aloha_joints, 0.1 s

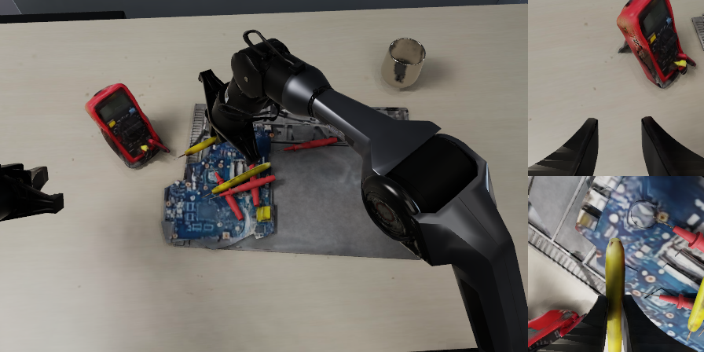R joints 43 132 -109 13 57 93, 399 52 74, 14 28 -95, -86 -44 -26, 9. L joints 19 61 -34 -51 38 67, 286 311 166, 72 -14 -68, -19 -98 0, 29. Camera -18 -3 715, 46 -2 -89, -4 -100 0
[0.329, 1.060, -0.593, -0.884, 0.663, 1.163, 0.30, 0.751, 2.307, -1.905, 0.227, 0.986, 1.616, 0.09]

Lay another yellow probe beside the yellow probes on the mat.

[0.329, 1.060, -0.593, -0.884, 0.663, 1.163, 0.30, 0.704, 2.226, -1.763, 0.226, 0.989, 1.432, 0.02]
